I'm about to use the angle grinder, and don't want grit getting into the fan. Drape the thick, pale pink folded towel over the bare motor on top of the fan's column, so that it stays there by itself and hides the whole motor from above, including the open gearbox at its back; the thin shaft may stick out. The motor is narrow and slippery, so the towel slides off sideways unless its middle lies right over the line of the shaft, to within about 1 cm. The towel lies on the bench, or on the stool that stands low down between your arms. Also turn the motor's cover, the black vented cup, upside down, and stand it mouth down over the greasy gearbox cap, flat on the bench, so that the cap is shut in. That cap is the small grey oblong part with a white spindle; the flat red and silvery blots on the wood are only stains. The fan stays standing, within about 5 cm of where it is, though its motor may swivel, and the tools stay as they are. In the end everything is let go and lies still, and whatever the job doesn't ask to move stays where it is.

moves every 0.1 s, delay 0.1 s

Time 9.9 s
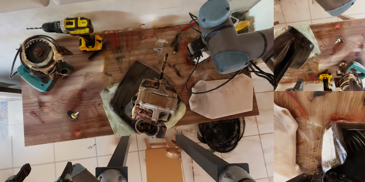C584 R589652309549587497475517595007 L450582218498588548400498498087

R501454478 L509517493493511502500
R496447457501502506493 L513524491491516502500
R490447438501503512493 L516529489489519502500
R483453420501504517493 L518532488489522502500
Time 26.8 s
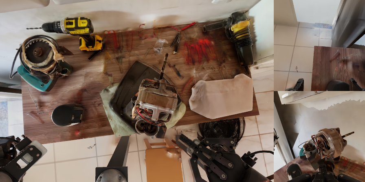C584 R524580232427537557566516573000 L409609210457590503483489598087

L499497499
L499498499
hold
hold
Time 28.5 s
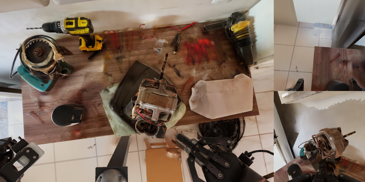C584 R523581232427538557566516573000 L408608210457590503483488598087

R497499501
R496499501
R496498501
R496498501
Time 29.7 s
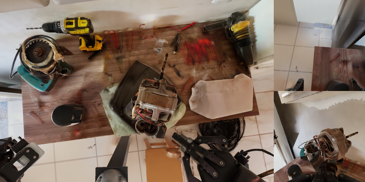C584 R520581233427538557566516573000 L408608210457590503483488598087

R496498501
R496499501
R496499501
R496499501
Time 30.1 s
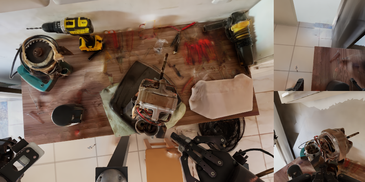C584 R519581233427538557566516573000 L408608210457590503483488598087

R496498502
R496498502
R496498502
R496498501
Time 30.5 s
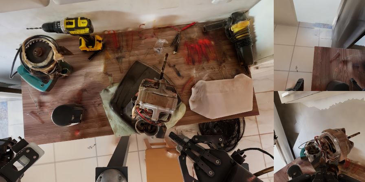C584 R518581234427538557566516573000 L408608210457590503483488598087

R496498501
R496498501
R496498501
R496498501
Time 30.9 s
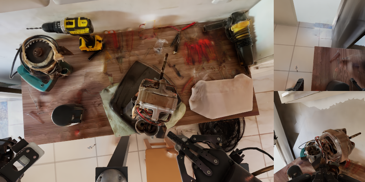C584 R517581234427538557566516573000 L408608210457590503483488598087

R496498501
R496498500
R496498500
R496498499500501500500
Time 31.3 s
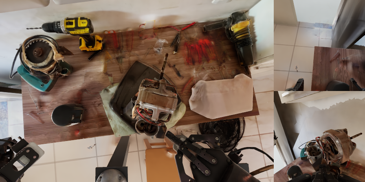C584 R517581234427538557566516573000 L408608210457590503483488598087

R496498499
R496499499
R496499500
R496499500
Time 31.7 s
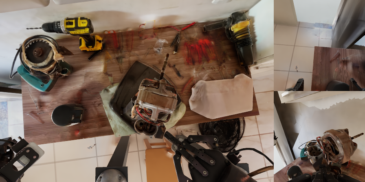C584 R516581234428538558567516573000 L408608210457590503483488598087

R496498500
R496498500500501500500
R496498499
R496498499
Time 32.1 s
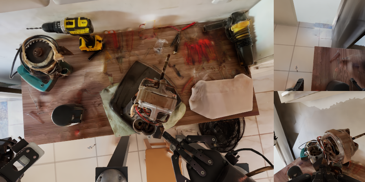C584 R515581234428538558567516573000 L408608210457590503483488598087

R496498499500501501500
R496498500
R496498500500501501500
R496498500
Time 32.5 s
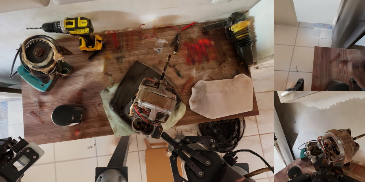C584 R514581233428538558567517572000 L408608210457590503483488598087

R496498500
R496498500501501500500
R496498500
R496499499
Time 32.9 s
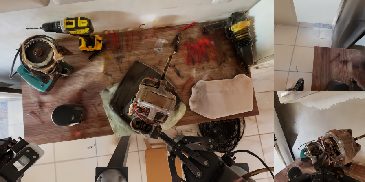C584 R513581233429538559568517572000 L408608210457590503483488598087

R496499499
R496499499500501500500
R496498500
R496498500
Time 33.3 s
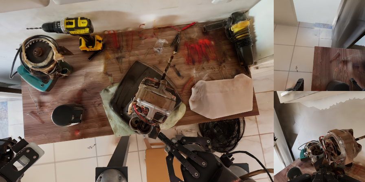C584 R512581233429538560568516571000 L408608210457590503483488598087

R496498500
R496498500500501500500
R496498500
R496498500
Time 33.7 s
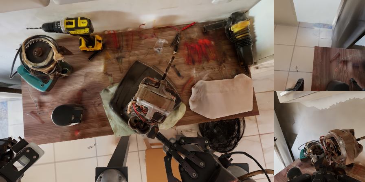C584 R511581233429538560569516571000 L408608210457590503483488598087

R496498500501502500500
R496498500
R496498500
R496498500
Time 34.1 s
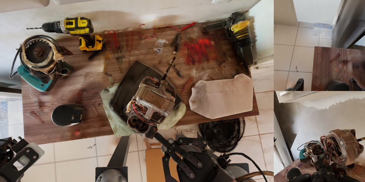C584 R510581233430538561570516570000 L408608210457590503483488598087

R496498500
R496498500
R496498500
R496499501500501501500
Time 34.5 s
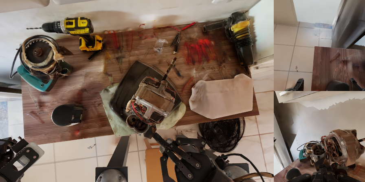C584 R509581233431538561570516569000 L408608210457590503483488598087

R496499501
R496499501
R496498500
R496498500
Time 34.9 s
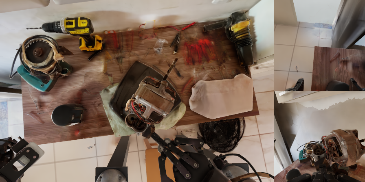C584 R508581233431538562571516569000 L408608210457590503483488598087

R496498500
R496498500500501500500
R496498501
R496498501
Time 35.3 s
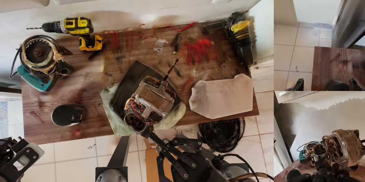C584 R507581233431538562571516569000 L408608210457590503483488598087

R496498501
R495498501500501500500
R495498501
R495499501
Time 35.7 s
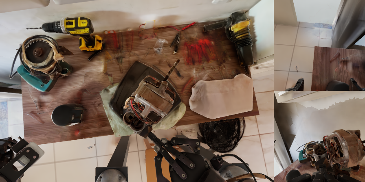C584 R506581233432538562571516568000 L408608210457590503483488598087

R496499500
R496499500500501500500
R496498501
R496498501
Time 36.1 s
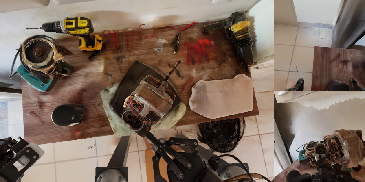C584 R505581233432538563572516568000 L408608210457590503483488598087

R496498501501501500500
R496498501
R496498501501501501500
R496498501
